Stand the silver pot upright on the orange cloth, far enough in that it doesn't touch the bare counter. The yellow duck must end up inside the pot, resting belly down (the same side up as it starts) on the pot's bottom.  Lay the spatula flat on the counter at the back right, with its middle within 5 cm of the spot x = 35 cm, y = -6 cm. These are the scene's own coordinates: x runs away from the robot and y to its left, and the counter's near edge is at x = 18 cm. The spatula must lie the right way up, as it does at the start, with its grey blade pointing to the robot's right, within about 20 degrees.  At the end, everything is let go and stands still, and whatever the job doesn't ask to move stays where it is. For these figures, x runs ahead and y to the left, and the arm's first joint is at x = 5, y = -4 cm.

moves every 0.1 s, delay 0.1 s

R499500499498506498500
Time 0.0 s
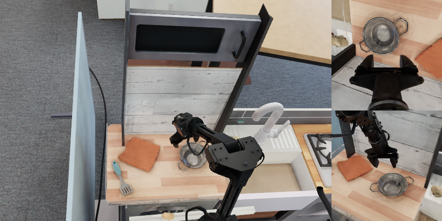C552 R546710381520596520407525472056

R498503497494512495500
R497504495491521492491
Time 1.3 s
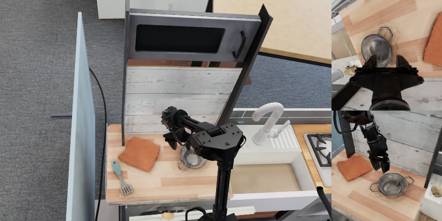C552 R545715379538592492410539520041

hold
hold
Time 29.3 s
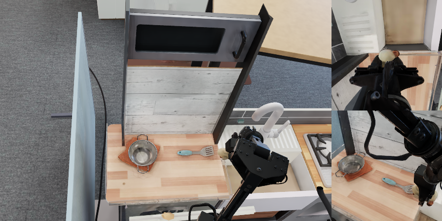C552 R578712374500598520501520402023

R432498498498496499490
R431500499498496499490
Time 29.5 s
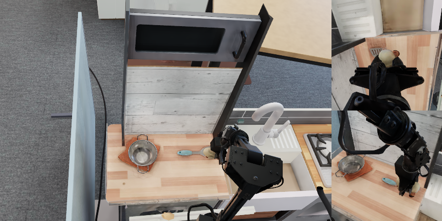C552 R565711373501598518501517402023

R431501500498496500490
R431502502499495500490
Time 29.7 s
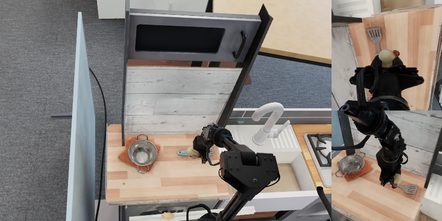C552 R552711372501599516501516401023

R431502505500496500490
R431503506499496500490
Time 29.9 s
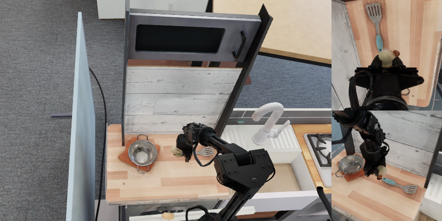C552 R539710374500598517501517402023

R435505505499496500490
R440507505499497500490
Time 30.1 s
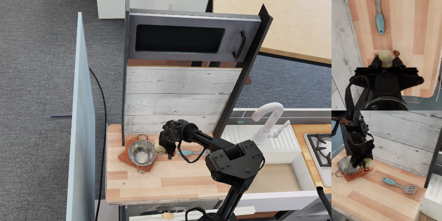C552 R526711375500599516503516401023

R460512502
R478517501
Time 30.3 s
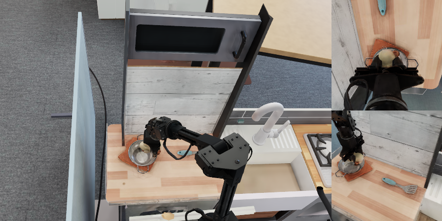C552 R517713375500599515505515401023

R492513501
R496505502
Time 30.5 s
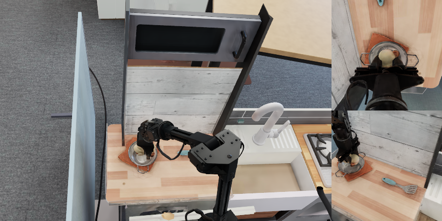C552 R516716374501599513505513401023

R497501502
R497500502
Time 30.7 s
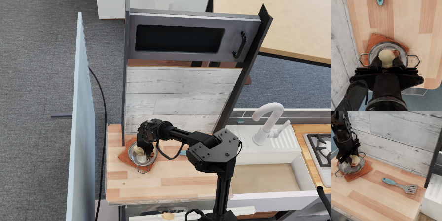C552 R516716374501599513505513401023

R497500502
R497500502
R498500501
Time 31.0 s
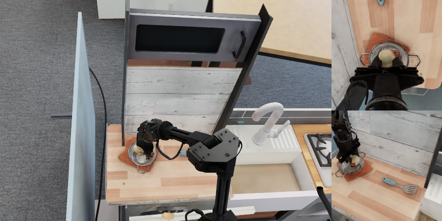C552 R516716375501599514505514401023

hold
hold
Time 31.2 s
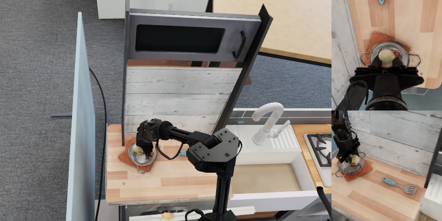C552 R516716375500599514505514401023

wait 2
R500512500
R499524499
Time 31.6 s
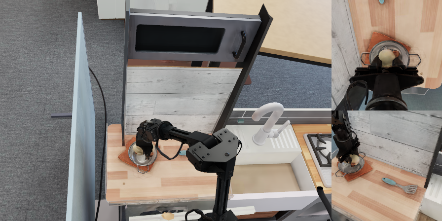C552 R515717376499599516505516401023

R500525498
R501521497
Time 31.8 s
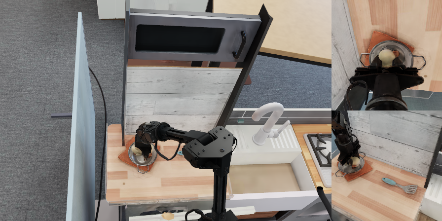C552 R514722376499599516505516401023

R501511498499500499521
R502505498499500499521
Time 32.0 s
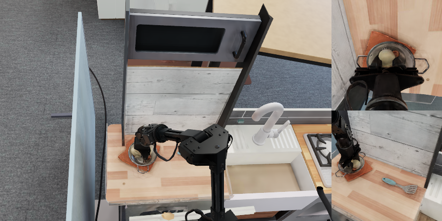C552 R514724376500599516504516401027

R501501498500500500515
R501501498
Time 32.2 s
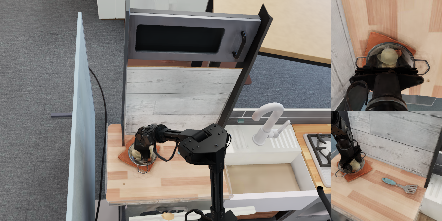C552 R514724376499599516504516401042

R501501498
R501501498
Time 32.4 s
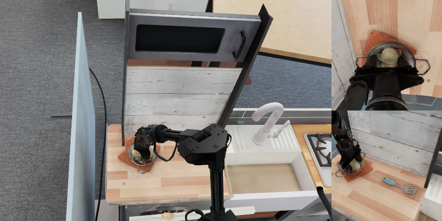C552 R514724376499599516505516401042

R501501498
R501501498
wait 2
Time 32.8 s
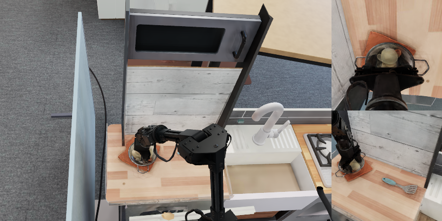C552 R514724376500599516505516401042

hold
R500489499500500500508
R500478497500500500508
